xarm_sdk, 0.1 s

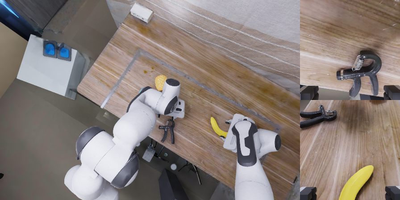R 565 -205 132, -7 48 -88, 99 13 0, 76. L 460 119 91, -49 -22 -84, 35 -94 4, 72. Camera 356 156 1181, 13 9 -99, 51 -86 -1
right.set_servo_cartesian([565.1, -204.5, 132.2, -179.7, -28.7, 97.6])
right.set_gripper_position(828)
left.set_servo_cartesian([460.3, 119.2, 91.2, 177.0, 32.8, 18.7])
left.set_gripper_position(784)

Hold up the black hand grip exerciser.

right.set_servo_cartesian([565.4, -204.6, 132.2, -179.7, -28.7, 97.6])
right.set_gripper_position(849)
left.set_servo_cartesian([478.7, 111.8, 88.2, 179.7, 34.0, 16.3])
left.set_gripper_position(849)
